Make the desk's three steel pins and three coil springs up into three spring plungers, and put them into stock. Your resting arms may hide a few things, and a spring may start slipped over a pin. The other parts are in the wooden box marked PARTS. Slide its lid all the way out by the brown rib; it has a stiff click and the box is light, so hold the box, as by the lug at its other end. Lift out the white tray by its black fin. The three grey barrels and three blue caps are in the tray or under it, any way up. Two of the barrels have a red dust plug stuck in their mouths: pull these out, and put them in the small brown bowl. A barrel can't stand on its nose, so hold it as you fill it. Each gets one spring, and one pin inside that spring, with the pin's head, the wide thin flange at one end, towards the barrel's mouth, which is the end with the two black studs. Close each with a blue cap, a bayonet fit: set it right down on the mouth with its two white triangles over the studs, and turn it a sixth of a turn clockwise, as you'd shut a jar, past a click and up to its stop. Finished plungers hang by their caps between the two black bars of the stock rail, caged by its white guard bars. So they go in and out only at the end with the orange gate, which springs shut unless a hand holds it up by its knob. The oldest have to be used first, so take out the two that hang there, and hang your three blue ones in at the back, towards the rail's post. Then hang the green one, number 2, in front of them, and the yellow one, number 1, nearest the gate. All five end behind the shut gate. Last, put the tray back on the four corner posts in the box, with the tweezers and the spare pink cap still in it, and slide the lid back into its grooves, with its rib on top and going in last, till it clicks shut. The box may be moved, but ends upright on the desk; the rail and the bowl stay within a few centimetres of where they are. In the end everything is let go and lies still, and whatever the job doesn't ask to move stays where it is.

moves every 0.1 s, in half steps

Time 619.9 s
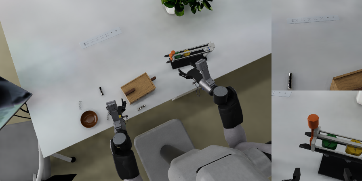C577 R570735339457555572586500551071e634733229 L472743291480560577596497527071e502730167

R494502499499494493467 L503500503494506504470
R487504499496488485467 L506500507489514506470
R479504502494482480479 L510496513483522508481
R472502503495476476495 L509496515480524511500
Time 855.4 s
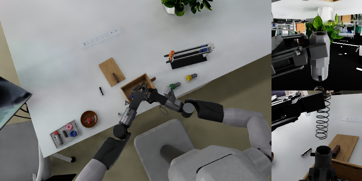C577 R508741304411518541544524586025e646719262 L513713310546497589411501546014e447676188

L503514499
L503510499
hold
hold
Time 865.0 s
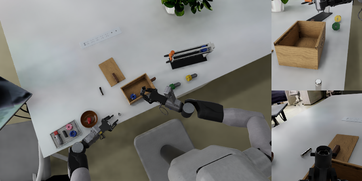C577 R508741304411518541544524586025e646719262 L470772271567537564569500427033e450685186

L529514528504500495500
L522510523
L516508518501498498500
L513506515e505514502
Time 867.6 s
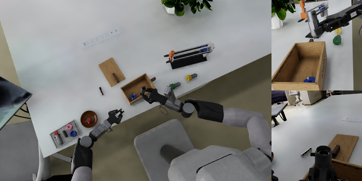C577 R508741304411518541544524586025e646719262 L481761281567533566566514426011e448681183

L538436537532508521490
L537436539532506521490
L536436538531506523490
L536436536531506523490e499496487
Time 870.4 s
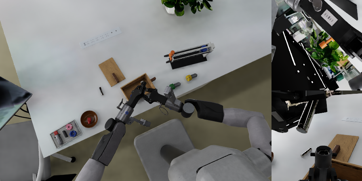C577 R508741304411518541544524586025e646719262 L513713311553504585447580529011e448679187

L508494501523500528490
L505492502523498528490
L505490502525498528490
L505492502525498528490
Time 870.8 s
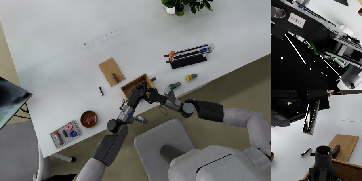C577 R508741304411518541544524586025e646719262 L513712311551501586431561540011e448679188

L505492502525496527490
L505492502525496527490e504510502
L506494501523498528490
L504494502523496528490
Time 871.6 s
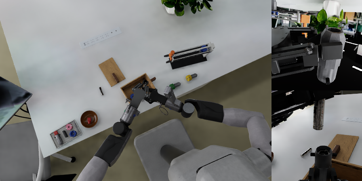C577 R508741304411518541544524586025e646719262 L514710313546491588412509546011e449681190

L503500499514498517490
L502510496505500504490
L499516497503500503490
L502516496
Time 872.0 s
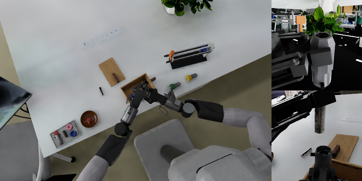C577 R508741304411518541544524586025e646719262 L514712312546489588411502546011e449682191

L499514497
L500514496501500503490
L500512496
L501506498
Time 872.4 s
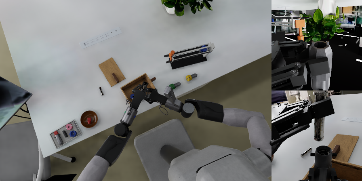C577 R508741304411518541544524586025e646719262 L514714312546490588411500546011e449683191

hold
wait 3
L500504500
L501508503
L501514503
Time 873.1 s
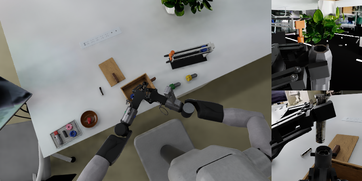C577 R508741304411518541544524586025e646719262 L514715312546489588411500546011e449683191

L501514503
L501514503
L500512500
L500512500
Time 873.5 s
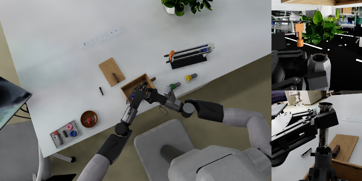C577 R508741304411518541544524586025e646719262 L514718313546489588411500546011e450684192

L501512498
L502512496
L502512496
L502512496
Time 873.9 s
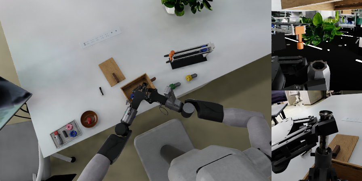C577 R508741304411518541544524586025e646719262 L514720312546489588411500546011e450685193

L500512496
L500518496
L500520496
L500522496
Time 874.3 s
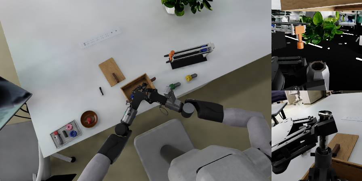C577 R509741304411519541544524586025e647719262 L514721312546488588411500546011e451686193

R498494499 L499526493
R500494500 L499528493
R500494500 L499526493
R497490501 L500500500500500500490
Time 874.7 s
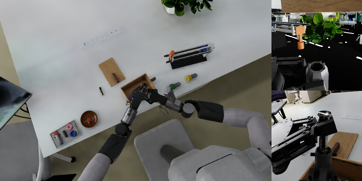C577 R509742303411520541545524586025e647719262 L514721312546487588411500546011e451687193

R497490501 L500500500
R497490501
R497490501 L500504500
R497490501 L500504500
R497492501 L500500500497500501490
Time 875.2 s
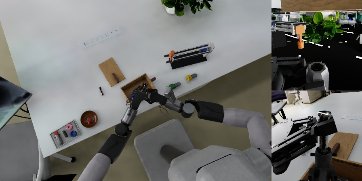C577 R509742303411520541545524586025e647719262 L514721312546487588411500546011e451687193

R497492501 L500496500495500502490
R497492501 L497494501
L498486505498500499490
L497490503
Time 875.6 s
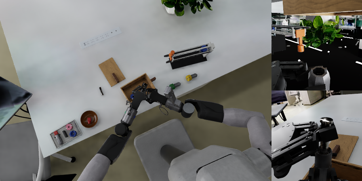C577 R509741304411518541544524586025e647719262 L514722312546491588411501546011e450686193

L496490498
L500492496
L502494496
L503496499
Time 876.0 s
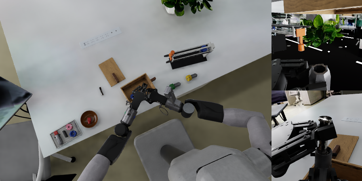C577 R509741304411518541544524586025e647719262 L514721312546491588411501546011e450685192

L504498502
L503500503
L500500504
L497500501
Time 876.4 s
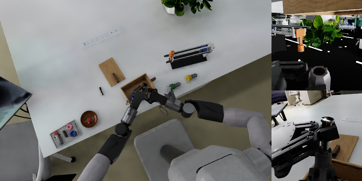C577 R509741304411518541544524586025e647719262 L514722312546490588411501546011e450686193

L496500498
L497506497
L498510495
L498512495
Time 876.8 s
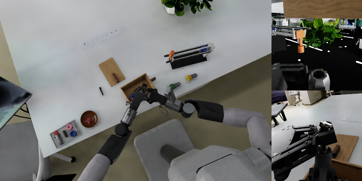C577 R509741304411518541544524586025e647719262 L513724311546490588411501546011e451686193

L500512496
L499510497
L501504498
hold
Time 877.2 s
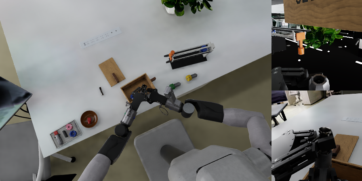C577 R509741304411518541544524586025e647719262 L513725311546490588411501546011e451687193

hold
hold
L500498500502500501524
L500498500502500501524
L500498500500500500519
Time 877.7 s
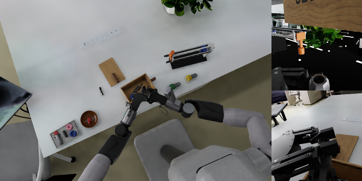C577 R509741304411518541544524586025e647719262 L513725311546490588411500546032e451687193

hold
hold
hold
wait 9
L488488477
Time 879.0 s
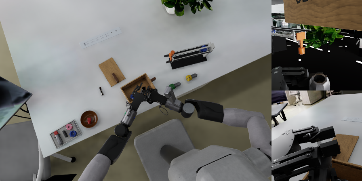C577 R509741304411518541544524586025e647719262 L513725311546490588411501546033e451687193

L475474454
L471486461483500499515
L476498476469500497515
R520500509 L485502493466500498509
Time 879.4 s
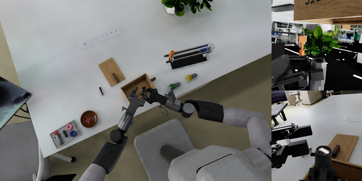C577 R509741304410518541544524587025e648719262 L508724304546504589411510545047e448679183

R538500517 L489510504466498498500
R558502528 L494510508468498499500
R566500529 L493510510470496500500
R550502525 L494502508480498500500
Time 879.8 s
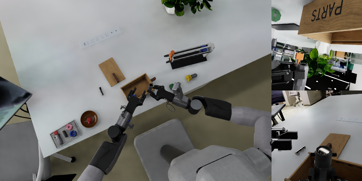C577 R519740309410518541544524586025e656714262 L506728305544525586411521539048e447675182

R549502522 L494502508480496500500
R559500524 L492512507472494499500
R552502525e534478489 L496504509481496498500
R523502512e514494489 L495506511478494499500
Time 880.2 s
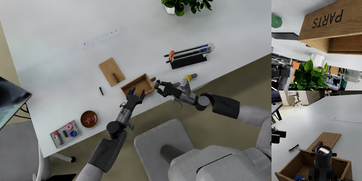C577 R529740313411518541544524586025e662709261 L505731305541540582409529531048e447673184

R504502500 L493516510469492501500
L493510515467490501500
L491510516467488501500
L491512516469488501500
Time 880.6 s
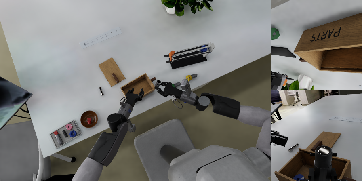C577 R529741313411518541544524586025e662709260 L503735307535560572408536515048e447672190

L491514516468488503500
L491514516468486503500
L491512516470486504500e511506553
L491514516470484504500e515508555
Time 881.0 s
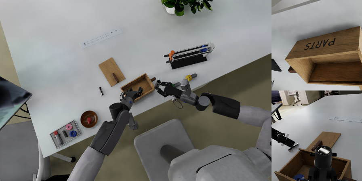C577 R529741313411518541544524586025e662709260 L501739308526578558406535495048e448671200

L493516515468482503500
L493518515469482506500
L492514518470482508500
L492516514470482508500
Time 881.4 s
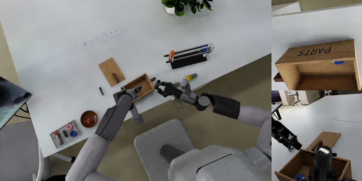C577 R529741313411518541544524586025e662709260 L499743309517589542407529476048e452671212

L491518516470482508500
L490520513471480511500
L489518515473480512500
L492518514473480512500
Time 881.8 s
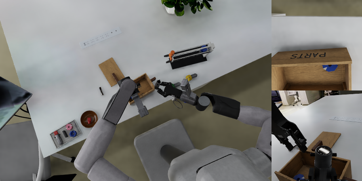C577 R529741313411518541544524586025e662709260 L497747311506597522410515458048e459669225

L490518513472478514500
L492518512474480515500e560470566
L492514512479484513500e557466558
L484508512485486515500
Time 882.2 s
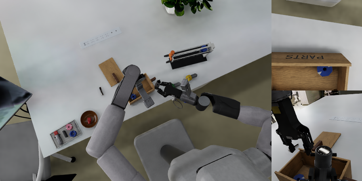C577 R529741313411518541544524586025e662709260 L496751313495600502418497444048e472665239

L487510510485486513500
L493514506484486511500
L496518505483486510500e570484544
L493510506489492510500e555480533
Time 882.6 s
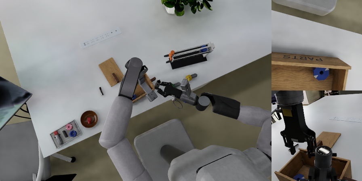C577 R529741313411518541544524586025e662709260 L495753313489599489424485437048e482664246

L487498510498498510500
L494498504
hold
hold
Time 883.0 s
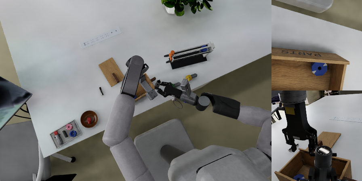C577 R529741313411518541544524586025e662709260 L494753314487599489425483437048e485663248

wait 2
L507526485
L513552471
L515566461498504499500
L513562462e493500497
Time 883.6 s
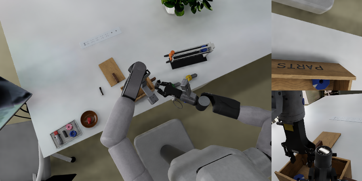C577 R529741313411518541544524586025e662709260 L497762309487599489424483437048e483665247

L510552467e500494500
L502538477
L503520488
L501522492
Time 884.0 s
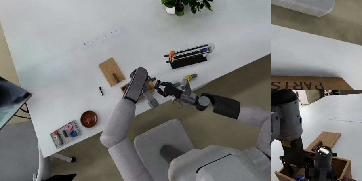C577 R529741313411518541544524586025e662709260 L498769305487599489424483438048e483665247

L499526493
L499526493
L500520496e505502502
L499514497e505498502
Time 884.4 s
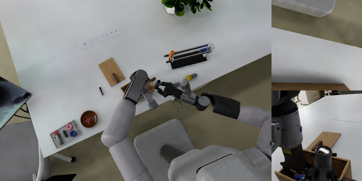C577 R529741313411518541544524586025e662709260 L498774304487598489424483438048e483666247

L498510499
L497512501
L498516499
L497522497
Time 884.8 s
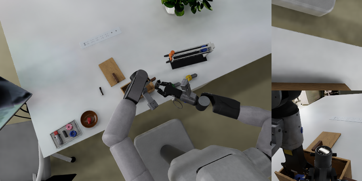C577 R529740313411518541544524586025e662709260 L497775304487598489424483438049e484667247

L497520497500502500475
L501506498500502500475
L502502501500500500485
L500502500500500500486
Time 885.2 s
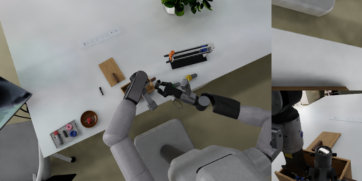C577 R529740313411518541544524586025e662709260 L497777304487598489423482438039e484668247

L500502500500500500486
L500502500500500500486
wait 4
R492502499508500497490 L501478498
R481504498516498494490 L501454498
R474506495518496493490 L500432504
R471506496521496492490 L499424506
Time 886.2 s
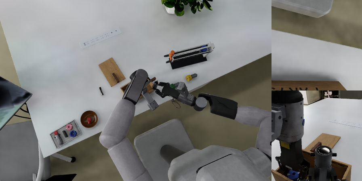C577 R525741312411517541544511589025e659711261 L497768303486598488423482439039e482662246

R474506495517496492490 L498434505
R476506496517496492490 L498434505506500496490
R475504498519496491490 L500428504510500493490
R475506498517496490490 L499428506511500494490e481432478
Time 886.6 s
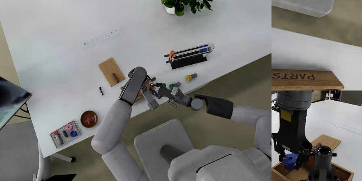C577 R520742311411518541541496591025e655713263 L498755303490599492423487438039e477653242

R475504498517496492490 L501426507517500492490e476428470
R473504497518498493490 L496422505519500491490
R473506497519498491490 L498422505521500487490
R482504496511498496490 L502452505514500493490
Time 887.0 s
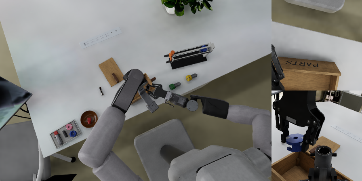C577 R516743311411518542539482590025e652715264 L498742304496600503422499437039e471642235

R483502499511496494490 L507452508515500491490
R479504497517496492490 L516444509519502487490
R477502497516496494490 L510438511520500489490
R484504497509498495490 L507460508514500493490
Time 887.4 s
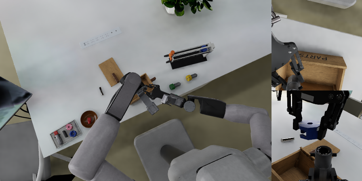C577 R512744310411517541535471589025e649716266 L500732306504599515422513438039e466638228

R494502499 L511470509511502494490
L515474511511500494490
L515474511511500494490
L512478508510500493490
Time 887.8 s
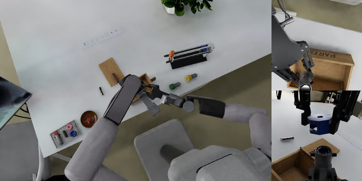C577 R511744310411518541535470589025e648716266 L503728307508597522423520440039e464637225

L509482509509500495490
L509484509508500497490
L510484507506500496490
L508482506506500496490
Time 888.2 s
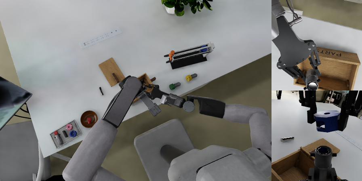C577 R511744310411518541535470589025e648716266 L505726308511596526423524441039e463636223

L507484508506500496490
L505488504
L501494503
L501494503
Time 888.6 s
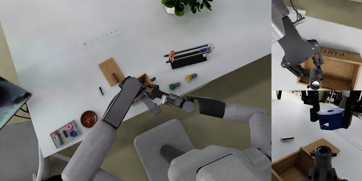C577 R511744310411518541535470589025e648716266 L506724309512595528424527441039e462636222

L501494503
L501496503
L501496503
L501496503
L501496503
L501496503
L501496503
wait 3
L509502491
L515504481
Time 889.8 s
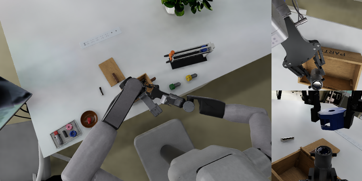C577 R511744310411518541535470589025e648716266 L507724308512595528424527441039e462636222

L516506479
L511504485
L508508493
L507510494
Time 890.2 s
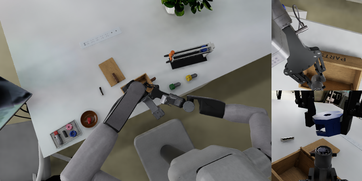C577 R511744310411518541535470589025e648716266 L509725306512595529424528441039e462636221

L507514494
L508518493
L508518493
L505514494
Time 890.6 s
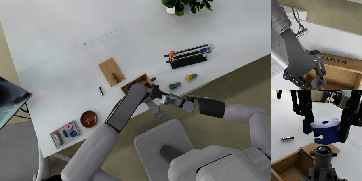C577 R511744310411518541535470589025e648716266 L511727305512595529424528441039e462636221

L502510495
L502506496
L502506496
L502506496
L502504496
L501504498
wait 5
L501506498495500506490
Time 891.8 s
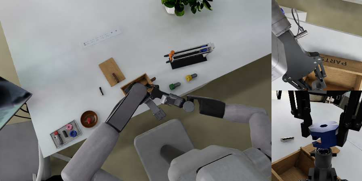C577 R511744310411518541535470589025e648716266 L511728305511595528424526441039e463636223

L501510498488498512490
L504512502486498516490
L504512506486498518490
L503510503488498512490
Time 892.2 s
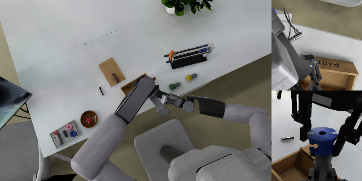C577 R511744310411518541535470589025e648716266 L511730305501598518422512438039e469635229

L502510505496498505490
L501512503
L501516503
L500516504
